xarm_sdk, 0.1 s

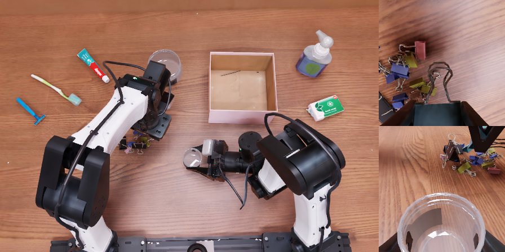R 235 21 31, 17 94 -30, 98 -18 -1, 50. L 308 133 67, -2 0 -100, -43 -90 1, 37. Camera 25 32 908, 33 0 -94, -3 -100 -1
right.set_servo_cartesian([234.8, 20.9, 30.5, -177.5, -72.4, 77.4])
right.set_gripper_position(470)
left.set_servo_cartesian([308.2, 132.9, 67.4, 179.6, 1.3, -25.3])
left.set_gripper_position(342)

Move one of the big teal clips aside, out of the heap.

right.set_servo_cartesian([234.7, 20.9, 30.6, -177.7, -72.4, 77.7])
right.set_gripper_position(416)
left.set_servo_cartesian([270.4, 143.1, 67.3, 179.6, 0.8, -25.2])
left.set_gripper_position(289)
